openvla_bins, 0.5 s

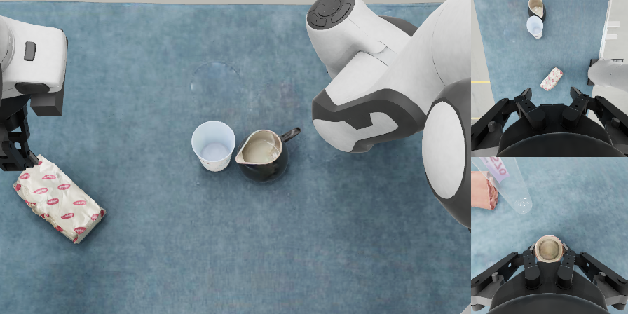R 262 -68 1058, 42 39 82, -25 92 -31, 54. L -259 -38 765, 1 35 94, 2 94 -35, 85. Camera 1006, 0 -33 -94

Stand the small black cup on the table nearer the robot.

128 120 105 128 128 128 41 128 128 128 128 128 128 255
